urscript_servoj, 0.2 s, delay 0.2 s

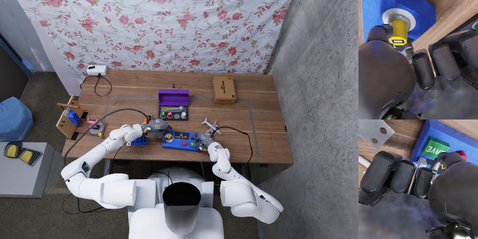R joints -73 -47 -26 -146 -46 -49 38, 378 -101 78, -8 30 -95, -95 27 17, 0, tips -48 -160 222, -50 -164 224, -21 -142 134, -1 -145 130, 17 -146 120. L joints 37 61 48 -107 22 -17 -11, 427 58 69, -12 -24 -96, 88 -48 1, 26, tips -74 150 215, -77 188 216, -35 150 115, -16 152 116, 7 158 113. Camera -142 16 1306, 49 -2 -87, 0 -100 2
servoj([-1.2696, -0.8229, -0.4469, -2.5563, -0.8079, -0.8545, 0.6636]) # right
rq_move(255) # right
set_thumb([-0.048, -0.160, 0.222]) # right
set_index([-0.050, -0.164, 0.224]) # right
set_middle([-0.021, -0.142, 0.134]) # right
set_ring([-0.001, -0.145, 0.130]) # right
set_little([0.017, -0.146, 0.120]) # right
servoj([0.6472, 1.0591, 0.8294, -1.8659, 0.3823, -0.2957, -0.1841]) # left
rq_move(187) # left
set_thumb([-0.074, 0.150, 0.215]) # left
set_index([-0.077, 0.188, 0.216]) # left
set_middle([-0.035, 0.150, 0.115]) # left
set_ring([-0.016, 0.152, 0.116]) # left
set_little([0.007, 0.158, 0.113]) # left

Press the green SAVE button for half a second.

servoj([-1.2685, -0.8121, -0.4540, -2.5222, -0.7989, -0.8321, 0.6363]) # right
servoj([0.6495, 1.0569, 0.8329, -1.8605, 0.3880, -0.2986, -0.1778]) # left
rq_move(255) # left
